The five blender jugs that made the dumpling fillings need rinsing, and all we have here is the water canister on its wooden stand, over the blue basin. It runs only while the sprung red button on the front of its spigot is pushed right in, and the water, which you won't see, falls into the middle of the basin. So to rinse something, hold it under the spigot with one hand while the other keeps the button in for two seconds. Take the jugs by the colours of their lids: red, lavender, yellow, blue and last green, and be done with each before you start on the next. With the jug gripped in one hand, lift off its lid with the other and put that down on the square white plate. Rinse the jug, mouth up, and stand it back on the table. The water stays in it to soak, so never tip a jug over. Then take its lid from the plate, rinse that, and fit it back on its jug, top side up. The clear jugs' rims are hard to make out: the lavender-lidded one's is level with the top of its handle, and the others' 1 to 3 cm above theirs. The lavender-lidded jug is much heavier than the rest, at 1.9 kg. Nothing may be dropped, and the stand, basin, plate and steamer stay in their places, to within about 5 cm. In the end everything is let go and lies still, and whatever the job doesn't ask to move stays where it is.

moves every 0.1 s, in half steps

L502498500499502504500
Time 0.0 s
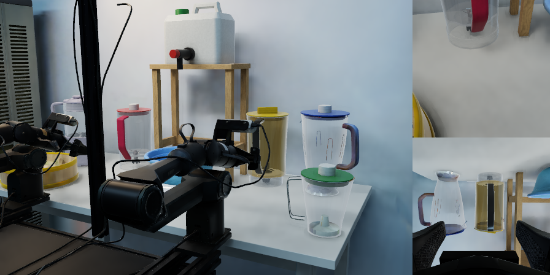C510 R520564526549525584413507548100 L391570591547541579582513445099

L502494502497502508500
L507488505493506517500
L511478508492508525500
L520472515491514533500
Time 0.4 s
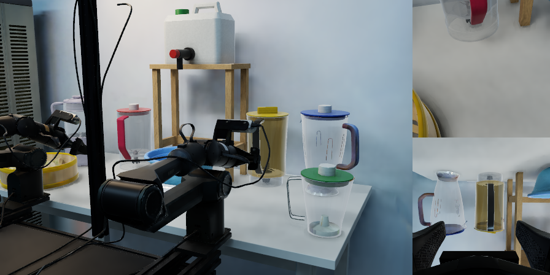C510 R520564526549525584413507548100 L392569592544549576579519442099

L525470520488516537500
L530472529486520538490
L533474536484522540490
L535478546480524537487
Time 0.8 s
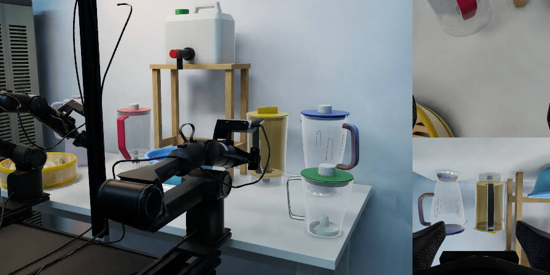C510 R520564526549525584413507548100 L396564597538564567567531432088

L538480555477526533491
L541482563474528524488
L542484569471530518492
L532490552478524511500
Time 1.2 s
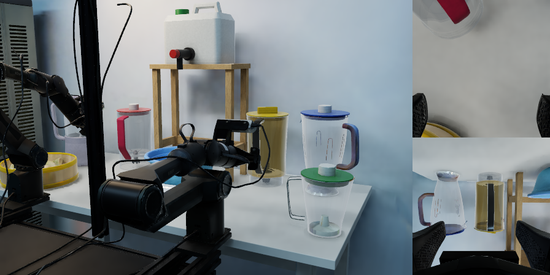C510 R520564526549525584413507548100 L401562608535578552552530420075

L530492553479526503491
L531496560478530499491
L528492553483528495495
L530494555483532489491
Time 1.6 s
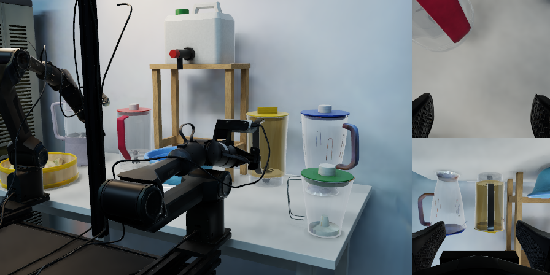C510 R520564526549525584413507548100 L405562618540584537539521410064

L529496557484534483492
L527494547488528484500
L528494541491526482491
L527496535491524480491
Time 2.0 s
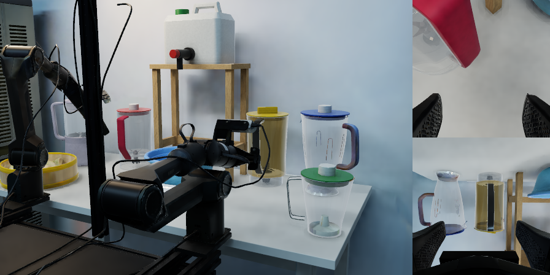C510 R520564526549525584413507548100 L408563626551582526527513405053

L525496534493524481500
L520496525494518485500
L521496520496516485493
L520496513496512487493
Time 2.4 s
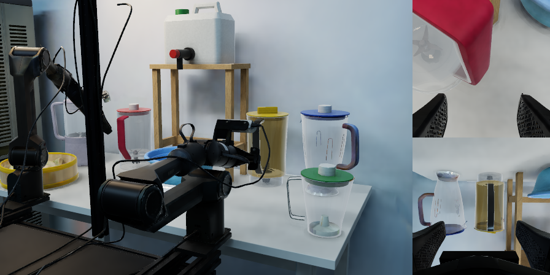C510 R520564526549525584413507548100 L410563631558579519519509402046

L520496513496512487500
L519496511496512487500
L519496511496510487500
L519496509496510487500
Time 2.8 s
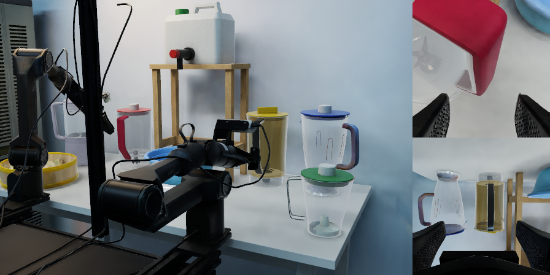C510 R520564526549525584413507548100 L412564634562577515515507401044

L519496509496510487500
L515496504497508491500
L512494500497506493500
L509492497497504493500
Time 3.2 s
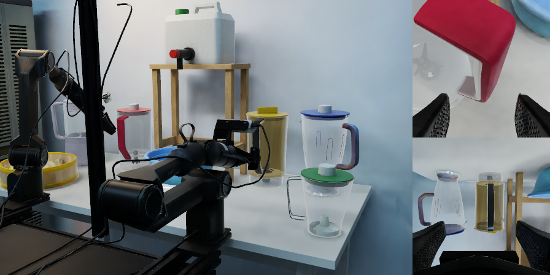C510 R520564526549525584413507548100 L413565635564575513512507401044

L509492497497504493500
L509494497497502495500
L509494497
L509494497
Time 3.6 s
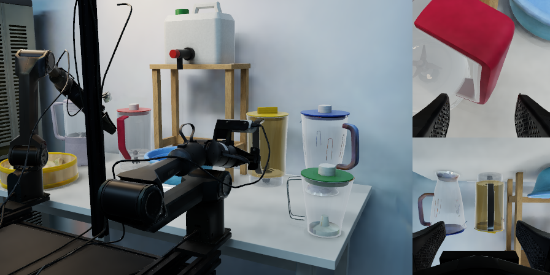C510 R520564526549525584413507548100 L414564635565575512511506401044

L506496499
L504498499
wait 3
L506506499
L512512500
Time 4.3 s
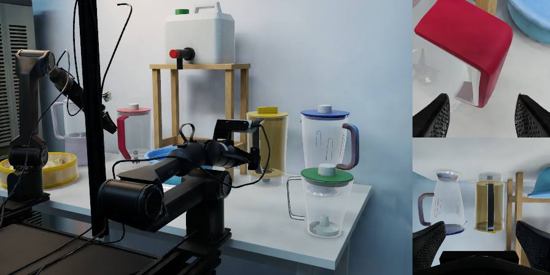C510 R520564526549525584413507548100 L415564635566574511511505401044

L524524500
L532536503
L534544503
L532544503
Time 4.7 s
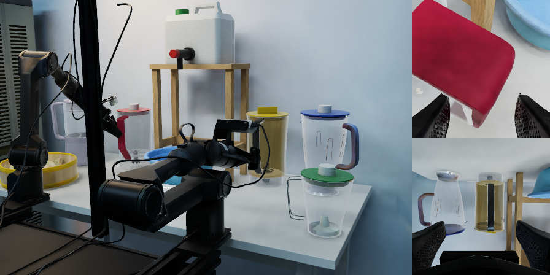C510 R520564526549525584413507548100 L420568634567574510511504401044

L524536504
L518530503502496500500
L510520504502496500460
L504514503502498502460
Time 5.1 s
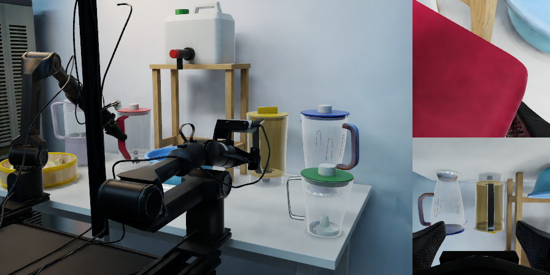C510 R520564526549525584413507548100 L424571635567573511511504401025

L500510502502498502470
L496510501500498502479
L491510503500496502482
L491510503500496502482
